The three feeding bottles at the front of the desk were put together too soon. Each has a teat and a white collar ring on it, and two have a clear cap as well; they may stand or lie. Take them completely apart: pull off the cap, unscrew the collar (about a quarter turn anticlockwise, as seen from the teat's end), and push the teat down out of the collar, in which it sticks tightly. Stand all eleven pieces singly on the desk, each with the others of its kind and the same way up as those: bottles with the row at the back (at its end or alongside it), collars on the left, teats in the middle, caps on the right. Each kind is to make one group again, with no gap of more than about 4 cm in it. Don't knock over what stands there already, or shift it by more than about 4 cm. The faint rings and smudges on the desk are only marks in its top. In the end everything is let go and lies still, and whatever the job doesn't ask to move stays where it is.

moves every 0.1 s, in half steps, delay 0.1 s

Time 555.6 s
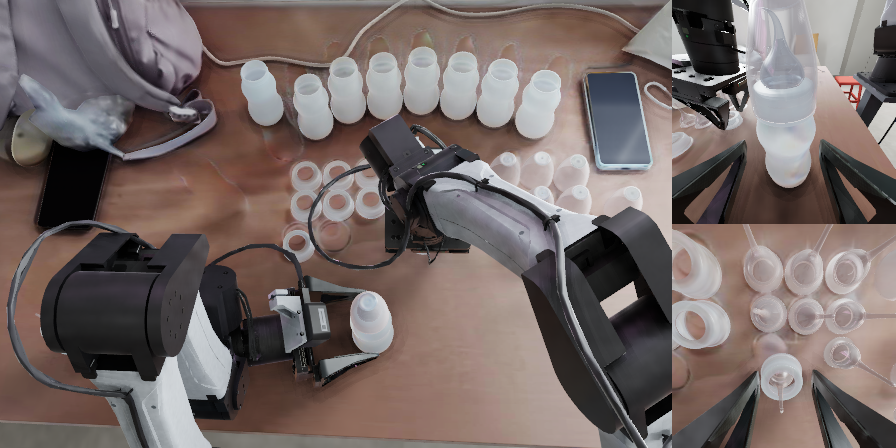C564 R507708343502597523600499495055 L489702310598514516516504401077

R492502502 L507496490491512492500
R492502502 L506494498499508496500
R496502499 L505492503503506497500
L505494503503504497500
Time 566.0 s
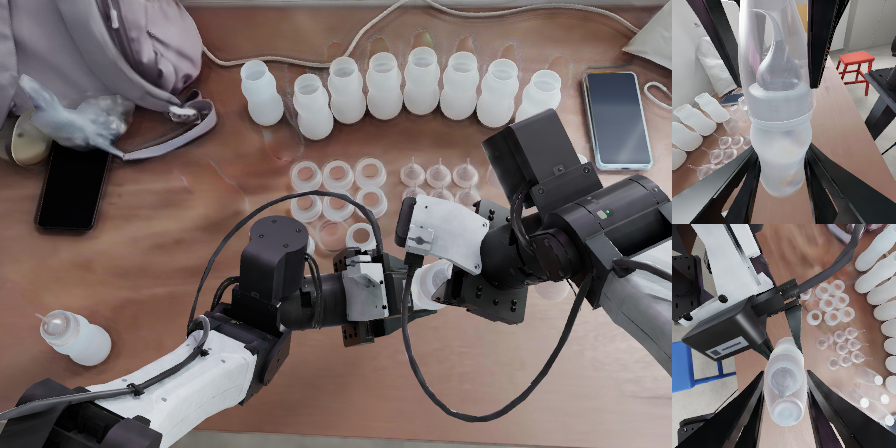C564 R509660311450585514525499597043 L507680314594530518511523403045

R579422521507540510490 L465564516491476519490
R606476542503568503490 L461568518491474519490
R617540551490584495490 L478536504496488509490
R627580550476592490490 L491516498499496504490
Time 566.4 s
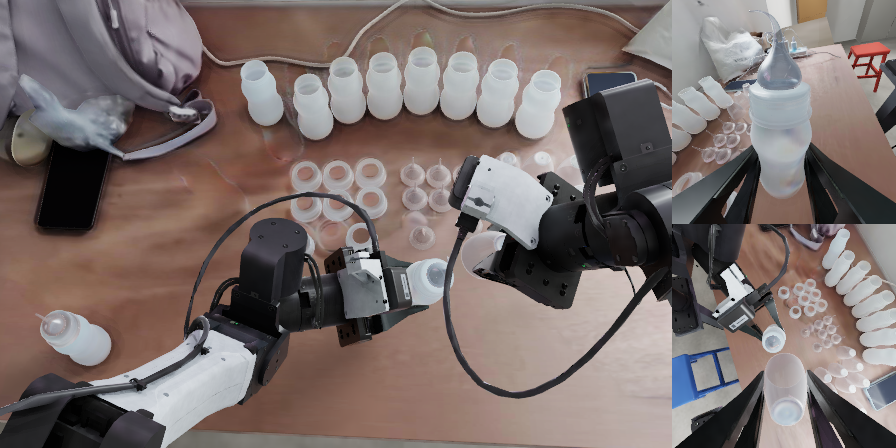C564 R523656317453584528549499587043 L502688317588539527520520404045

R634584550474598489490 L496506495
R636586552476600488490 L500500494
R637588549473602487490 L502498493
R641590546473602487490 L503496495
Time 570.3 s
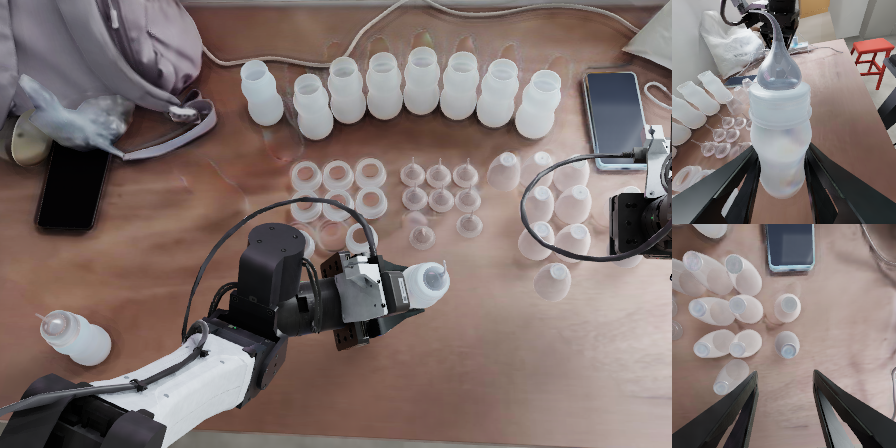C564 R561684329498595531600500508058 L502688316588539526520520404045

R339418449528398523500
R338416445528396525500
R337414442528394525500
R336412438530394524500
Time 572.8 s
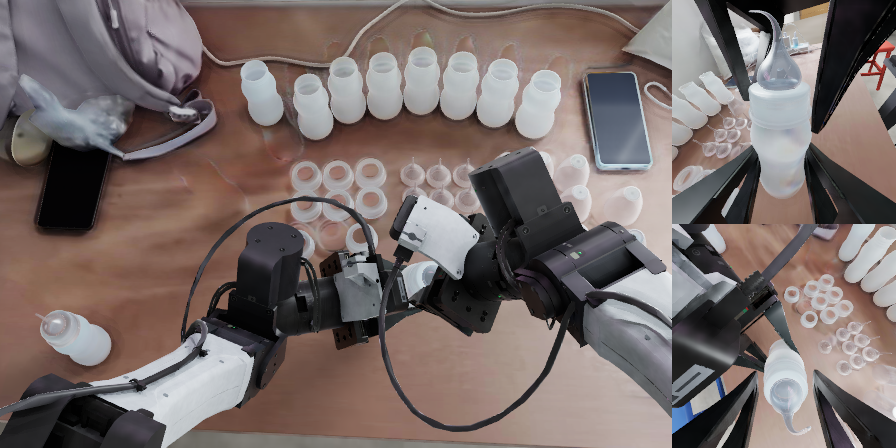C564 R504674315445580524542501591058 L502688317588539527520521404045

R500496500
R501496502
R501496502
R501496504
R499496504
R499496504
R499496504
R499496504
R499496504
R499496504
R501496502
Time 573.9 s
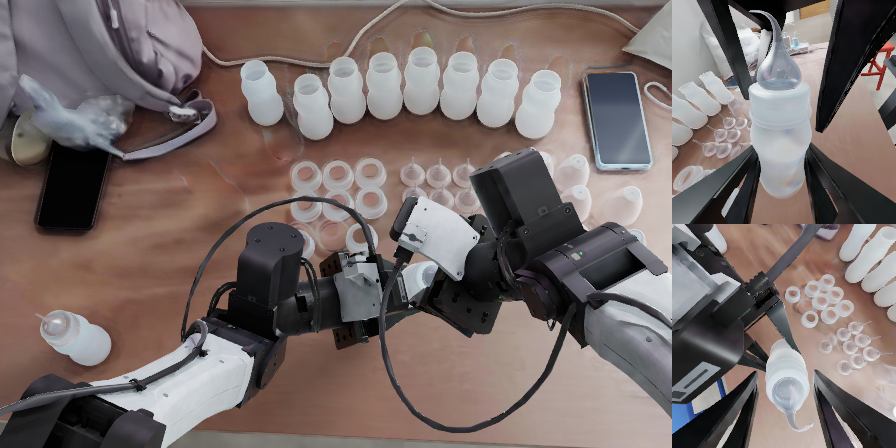C564 R504673315445580524542501591058 L502688317588539527520521404045

hold
hold
hold
R501500502502502499460 L500500500
R501500502502502501460
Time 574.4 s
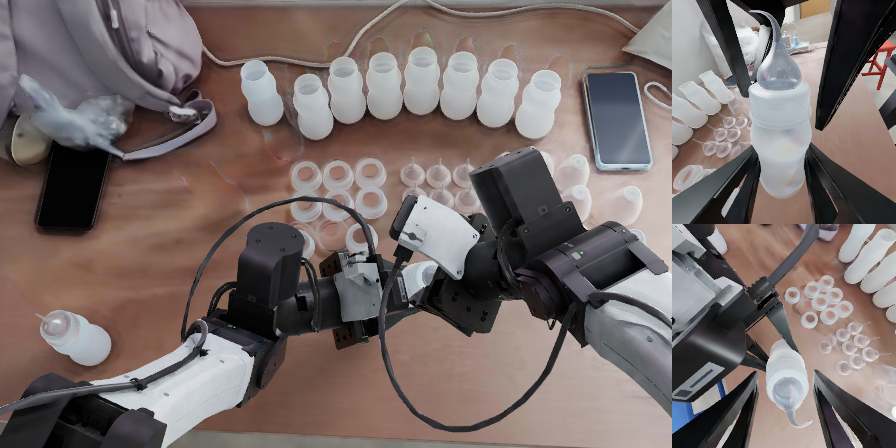C564 R504673316446580525543501590038 L502688317588539527520521404045

R500500500501502502463
R499500498501500502464 L500498500
R499500498506486500464 L500498500496508501490
R499500498512472497490 L500500500494514502490
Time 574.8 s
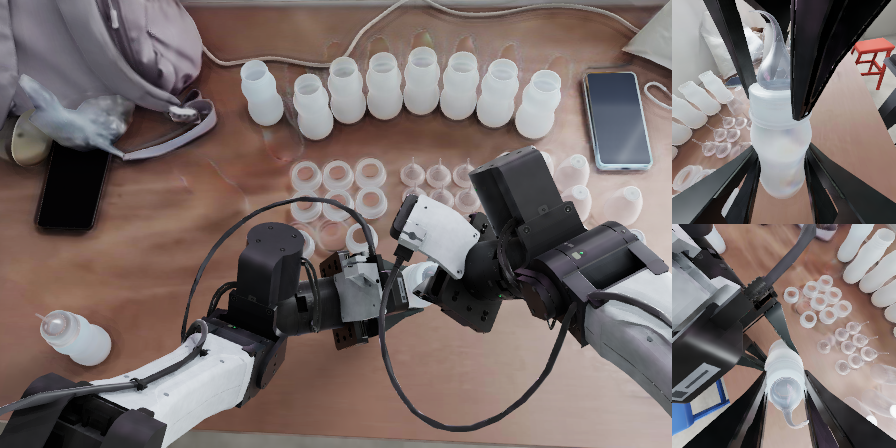C564 R504673316446580525543501590037 L502689317588540526519520404045

R499498496521448494490 L501498498490528503490
R497498497527428492490 L501498496488536503490
R494494500535412490490 L499496502490540503490
R492494500541402490490 L497496503492540500490
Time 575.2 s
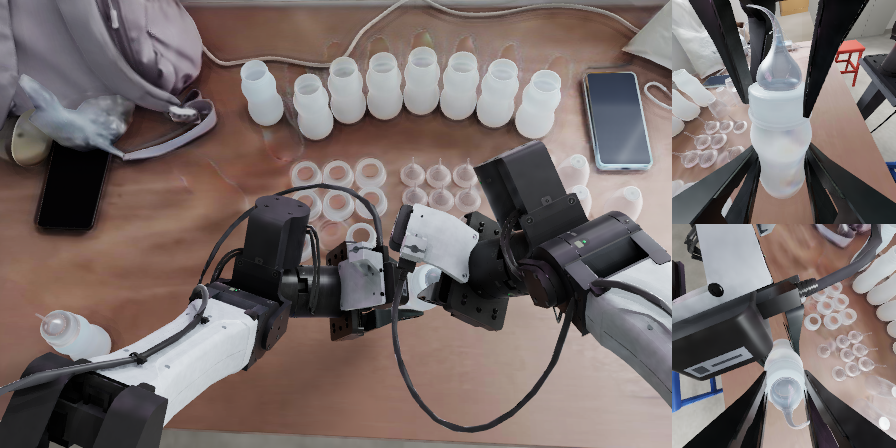C564 R504673314444582515514492599037 L502688315589545501498508400045

R492494502543400491490 L497498505496542499490
R495496504543402491490 L496498507498540501490
R495496506538416493490 L498500509504534499490
R495496506534428496490 L497500511508528498490
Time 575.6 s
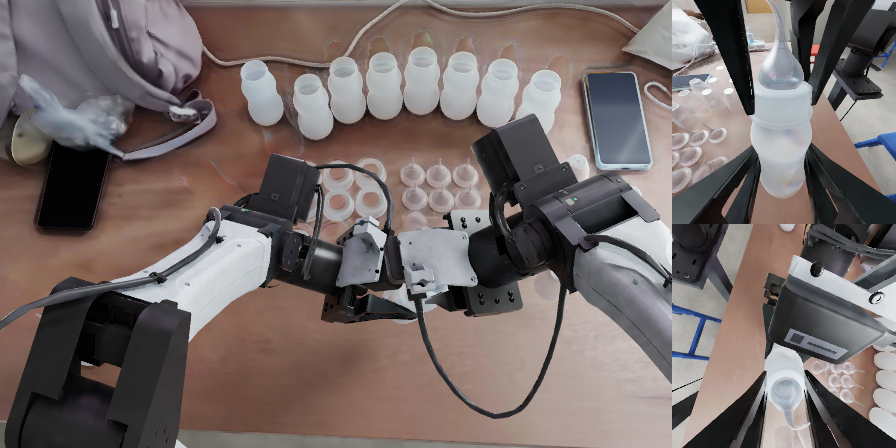C564 R504673313445583504470476593037 L502688314586546479477498403045

R499490504523452500490 L498500509512518497490
R501484504513470502490 L500500508513510494490
R505474503506484505490 L502498506509504495490
R507468504502492506490 L501498504
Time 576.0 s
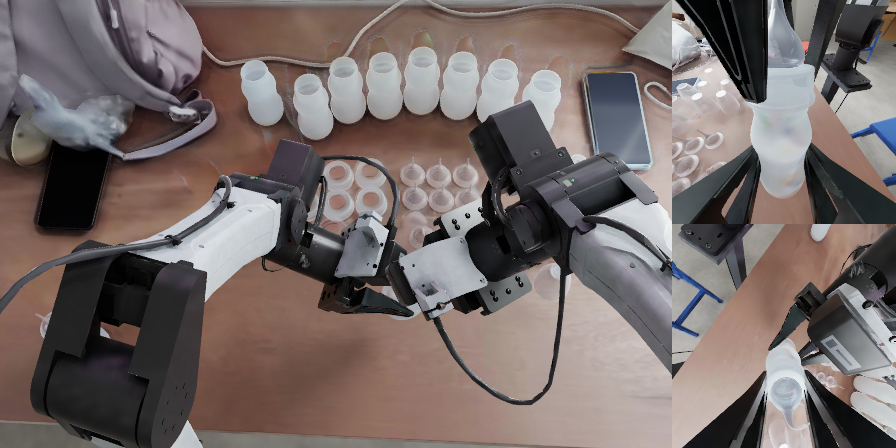C564 R505670313445584502456470585037 L501689315585547476472502404045

R509472504499496504490 L501496502
R511478503 L501496502
R509488502 L501496504
R507494502 L501494504
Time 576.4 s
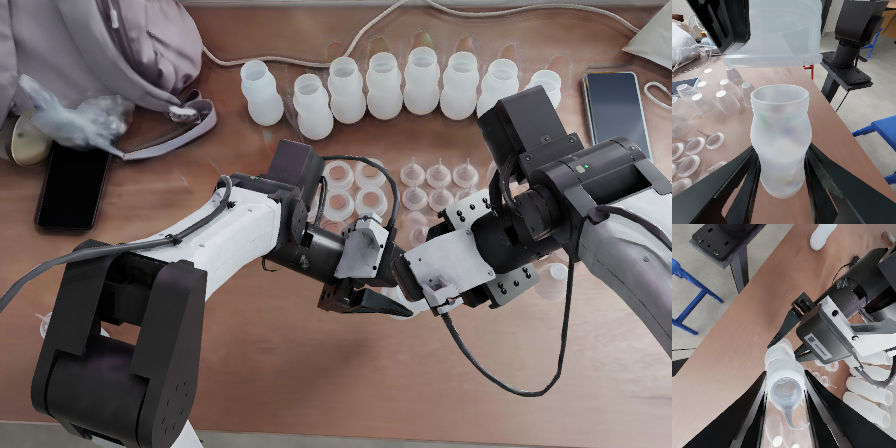C564 R506666313445583501455469584037 L501689315585547476471503404045

R505496503 L501494502
R505496503 L501494502
R505496503 L500496500
R503498503 L502496499
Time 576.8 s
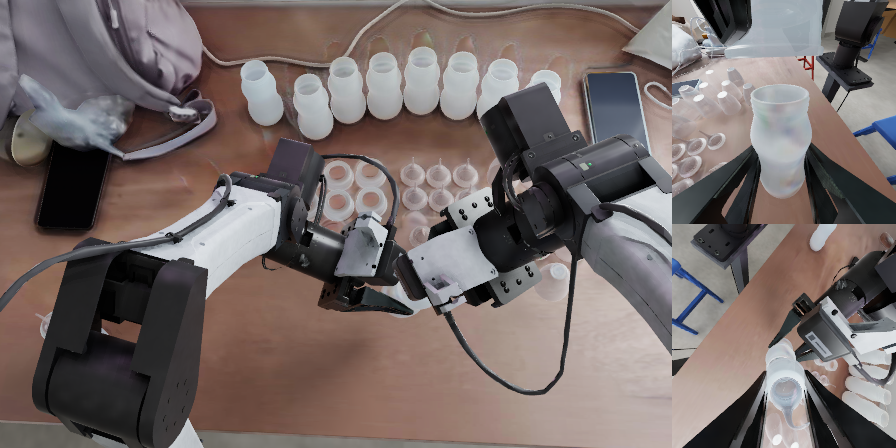C564 R506665313444583501455469584037 L501689315585546476472503404045

hold
hold
hold
R500504500
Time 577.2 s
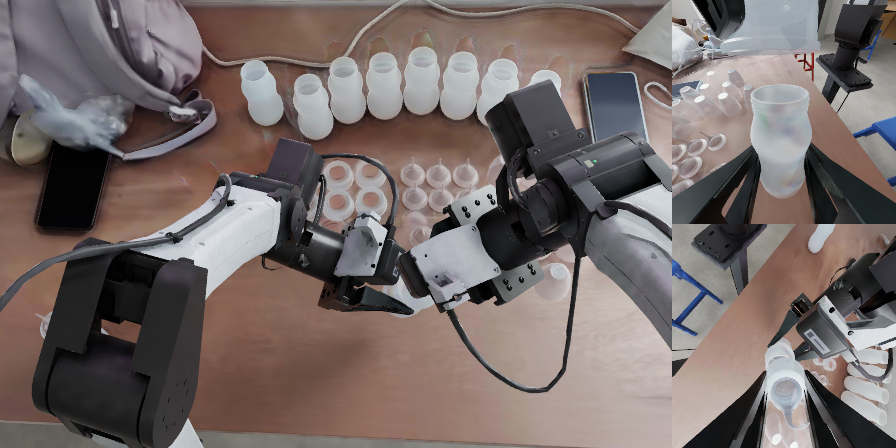C564 R506665313444583501455468584037 L501688315586546476472503404045

R500504500
R500504500
R500504500
R500504500
R500504500
R500504500
R500504500
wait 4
R502508506498514499490 L474500512501490498490
R504516513493530498490 L449500525501478496490
R509530522484558496490 L412500542502462491490
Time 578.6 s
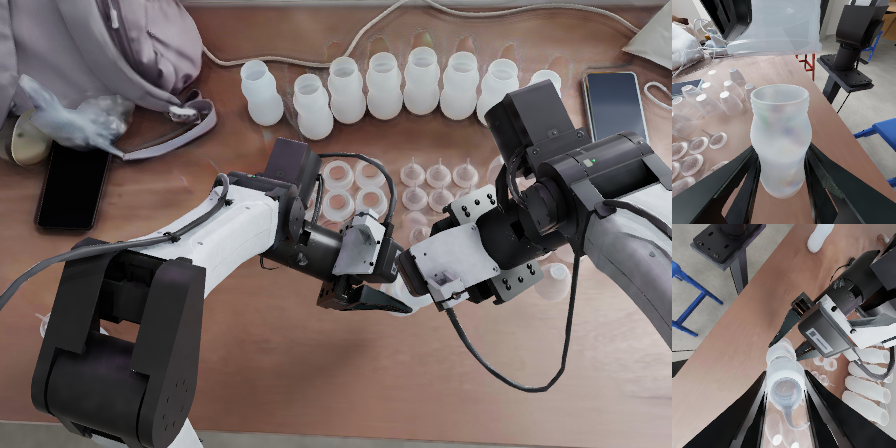C564 R506666316443582505462469587037 L496689319588545483480502402045

R516544520476578495490 L392500551503452489490
R521548521471594492490 L379498556505446488490
R521544523471604492490 L377498555502444487490
R522546525469608493490 L380498560502442485490
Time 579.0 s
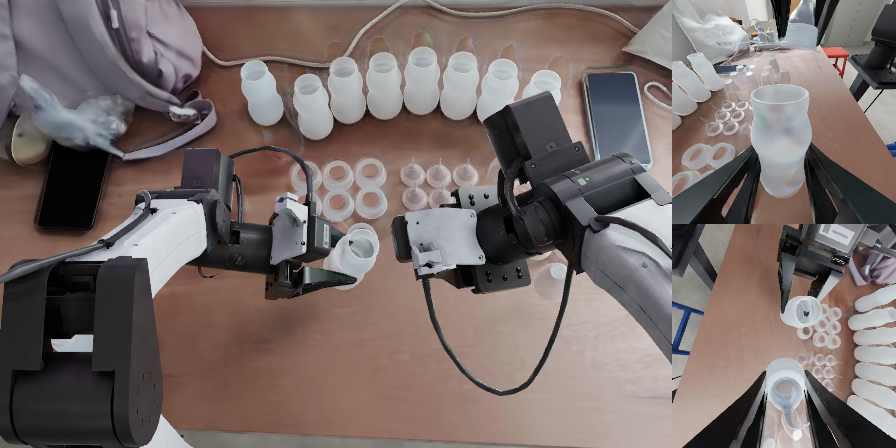C564 R508673322450585519503480598037 L476689331590540514513507401045

R522548525469610493490 L384498567500440485490
R524548526469612493490 L400500571495442483490
R525554528471612492490 L411504574490442480490
R526562530469612493490 L426510574483444476490
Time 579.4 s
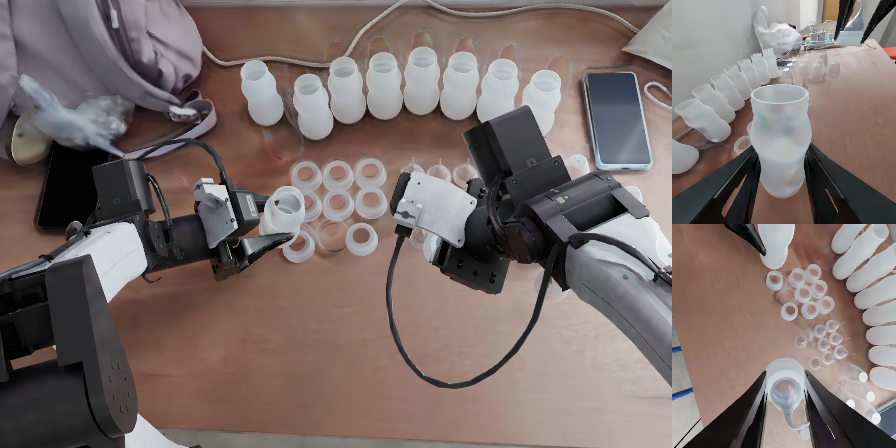C564 R509677327463588528546491588037 L459687346584532544540520411045

R526562532471612492490 L434524574471444471490
R522554533474612491490 L446542578463444467490
R518540539481612491490 L451552587463442467490
R513536538487598491490 L471558586467450466490
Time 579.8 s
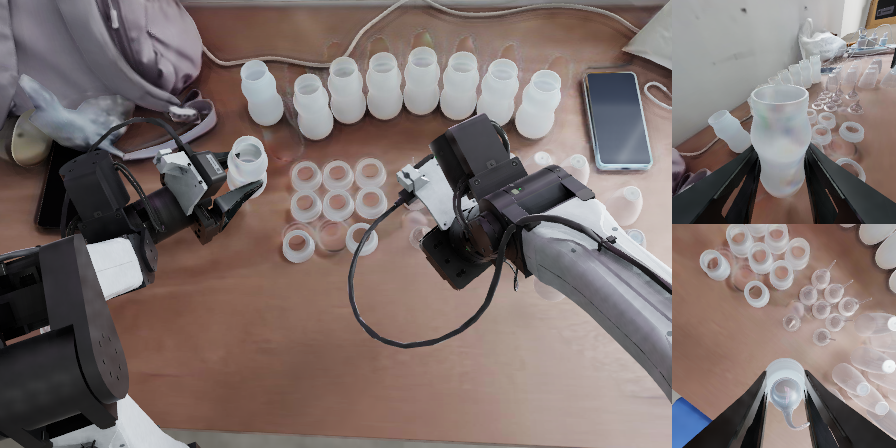C564 R512688331482595525585501553037 L450686362573522565562519424045

R515544535491586492490 L491560584474458468490
R512562526498556494490 L517554580481472472490
R507578517503534495490 L529544579491480476490
R506574507505516494490 L530540568494486481490
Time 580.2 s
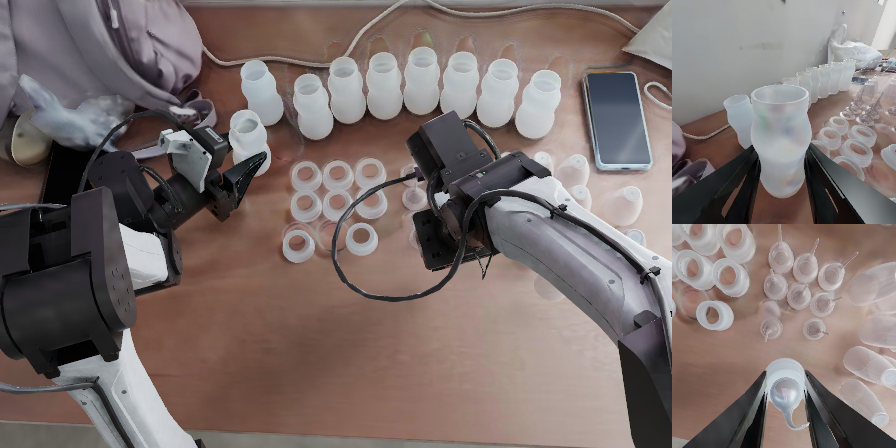C564 R513697337491596527597503523037 L453692374567515573573507432045

R513576486497510490490 L527540557495488485490
R513558486497506490490 L511540538495488491490
R509542489500504492490 L501538525496488495490
R509528489502502491490 L492536515497488497490
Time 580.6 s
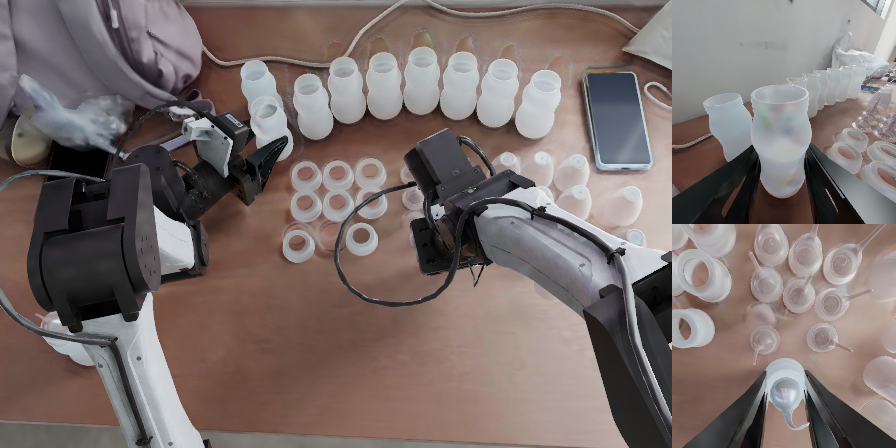C564 R513706337492596526598503520037 L458697380567511574574502433045

R509520489502502491490 L493532512498490499490
R509516489502502491490 L495524510498492501490
R507514490502500491490 L495516510498492501490
R507514490500500492490 L495512510501492502490
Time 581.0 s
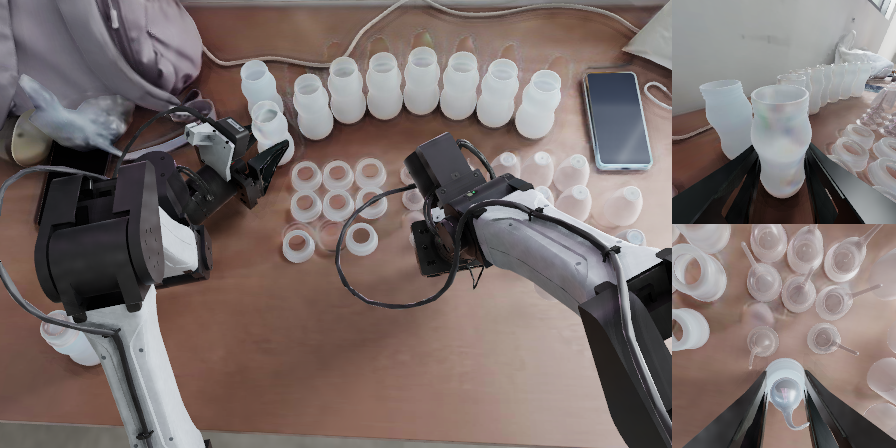C564 R513706337493596526598502519037 L457700380566511574575500433045

R507514490500500492490 L495512510501492502490
R505512490500500494490 L496512509501492502490
R505508494 L496512509501494502490
R501504498 L496512507
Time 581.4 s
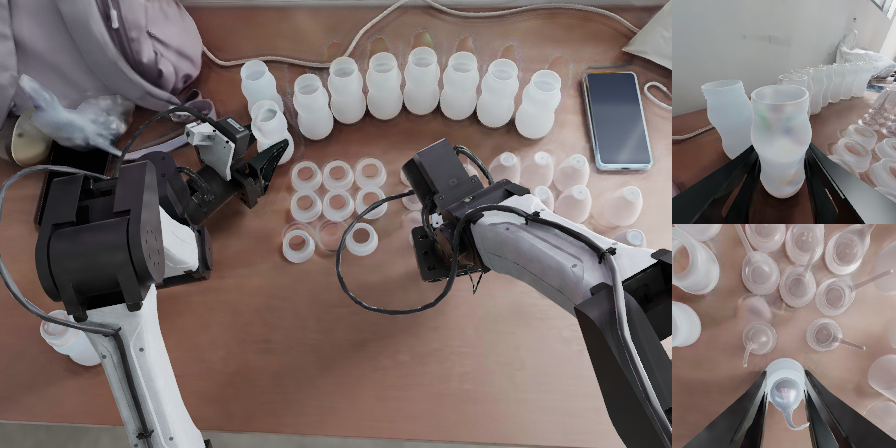C564 R514708335496597526598499520037 L457701381565511575576500434045

R500500500 L497506505
L499504502
L500504500
hold
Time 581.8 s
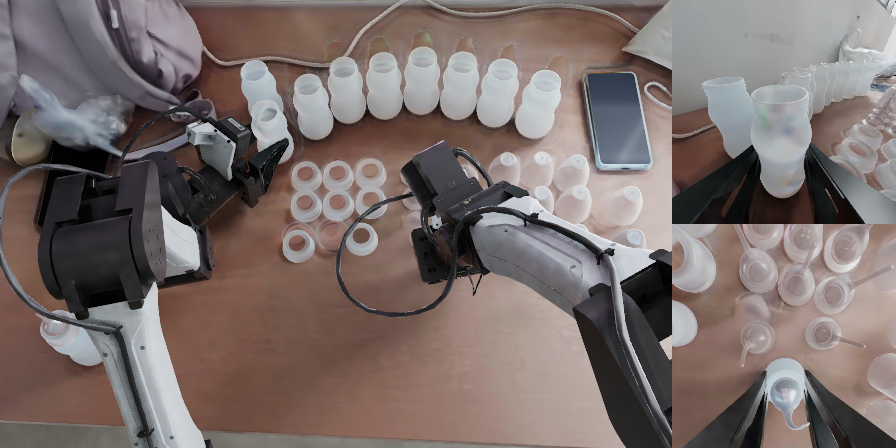C564 R514708335496596526598499519037 L457701381564511576576501435045

hold
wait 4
R498500501501500502516 L500504500498500501520
R498500501501500502516 L500504500498498501520
R499482498498500501513 L481494478493498504517
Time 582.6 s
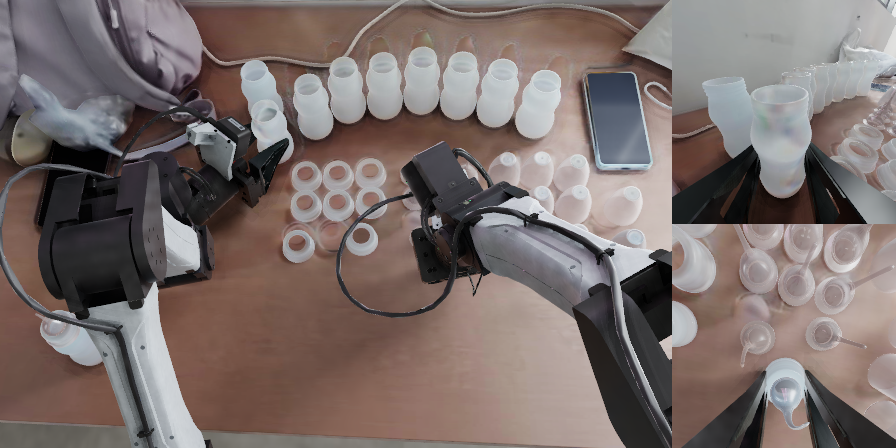C564 R514708335496596526598499519051 L457702382564512576577501436063

R501462498 L462480455488500510500
R498444501 L445450433486502517500
R492422517508500506500 L430408431495504524500
R485422527513500509500 L437390435500506529500
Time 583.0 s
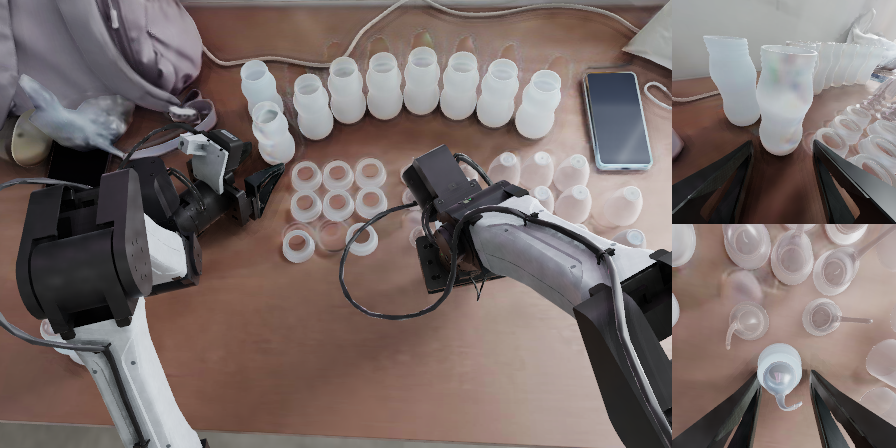C564 R516707332499598520598497519051 L449704372561531573579489439063

R485434527515500510500 L451392439503510532500
R488452522512500507500 L457406438501504531500
R491460517508500506500 L452410443503496530500
R492462515508500506500 L444420444508468527500
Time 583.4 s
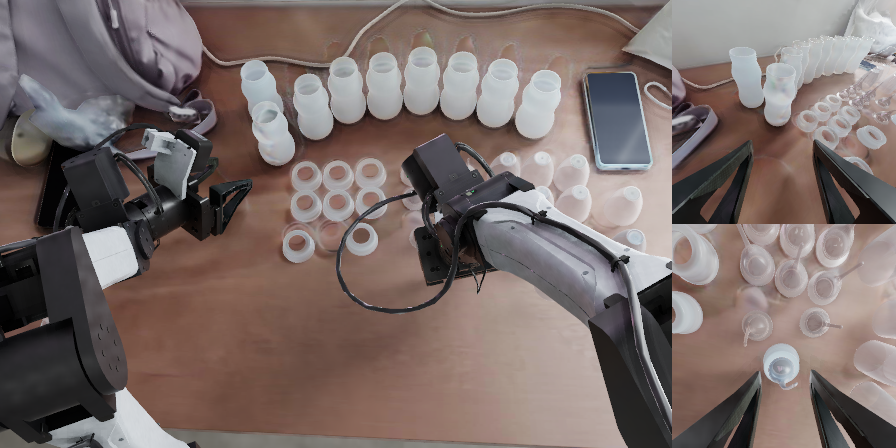C564 R516704333498597522598498519051 L442693359557548567579490440063

R491460517510500505500 L440438438510444520500
R491464517508500506500 L443476419502422508500
R493476512506500505500 L439504414493406496500
R497490505 L436514410491398490500
